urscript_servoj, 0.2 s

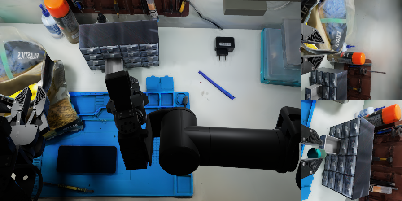R joints -53 -18 88 -107 -85 10 -76, 441 112 121, 76 22 -62, 28 -96 0, 27. L joints 52 50 13 -150 53 14 44, 373 308 209, 92 11 -38, 12 -99 0, 24. Camera 157 10 867, 30 4 -95, 5 -100 -3
servoj([-0.9164, -0.3071, 1.5386, -1.8605, -1.4835, 0.1811, -1.3271]) # right
rq_move(192) # right
servoj([0.8999, 0.8723, 0.2309, -2.6123, 0.9186, 0.2459, 0.7642]) # left
rq_move(198) # left

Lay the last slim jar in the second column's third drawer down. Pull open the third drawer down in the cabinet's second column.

servoj([-0.8810, -0.1825, 1.5707, -1.7097, -1.3551, 0.1019, -1.3301]) # right
rq_move(217) # right
